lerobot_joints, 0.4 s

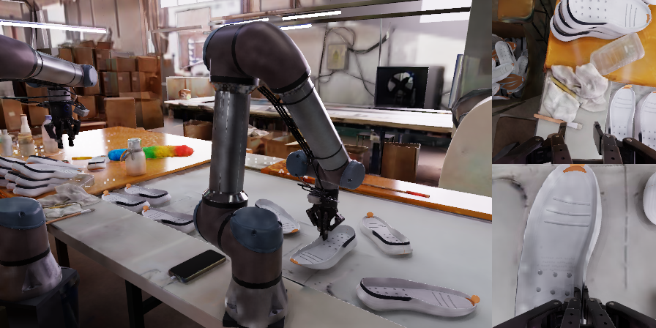R joints 47 -84 135 -140 -90 -12, 373 -475 31, 0 0 -100, 51 86 0, 4. L joints 99 -84 93 -100 -89 120, 504 522 272, 1 0 -100, 94 -35 0, 39. Camera -723 -403 572, 95 16 -27, 17 -99 0
{"right_j1.pos": 46.6, "right_j2.pos": -83.8, "right_j3.pos": 135.1, "right_j4.pos": -140.3, "right_j5.pos": -89.9, "right_j6.pos": -12.1, "right_grip.pos": 5, "left_j1.pos": 98.9, "left_j2.pos": -84.0, "left_j3.pos": 92.9, "left_j4.pos": -99.5, "left_j5.pos": -89.5, "left_j6.pos": 120.3, "left_grip.pos": 45}

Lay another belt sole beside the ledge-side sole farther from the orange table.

{"right_j1.pos": 53.4, "right_j2.pos": -91.0, "right_j3.pos": 131.0, "right_j4.pos": -129.7, "right_j5.pos": -89.8, "right_j6.pos": 2.1, "right_grip.pos": 0, "left_j1.pos": 98.9, "left_j2.pos": -84.0, "left_j3.pos": 92.9, "left_j4.pos": -99.5, "left_j5.pos": -89.5, "left_j6.pos": 120.3, "left_grip.pos": 46}
